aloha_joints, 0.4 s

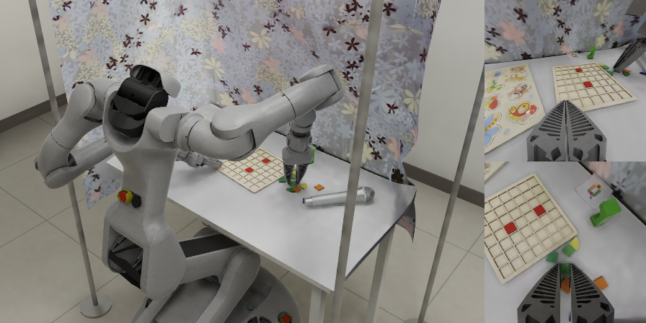R joints 36 -22 -133 -85 115 -44 -3, 544 -76 17, 14 15 -98, 74 -67 0, 22. L joints 106 27 -7 -142 -26 52 -1, 451 194 19, 75 -25 -61, -32 -95 0, 0. Camera -855 -990 1234, 64 52 -56, 63 -77 0
[1.845, 0.469, -0.119, -2.487, -0.454, 0.908, -0.015, 0.00, 0.631, -0.382, -2.330, -1.485, 2.007, -0.762, -0.048, 0.18]

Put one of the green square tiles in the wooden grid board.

[1.845, 0.469, -0.119, -2.487, -0.454, 0.908, -0.015, 0.00, 0.649, -0.303, -2.298, -1.433, 2.001, -0.809, 0.000, 0.16]
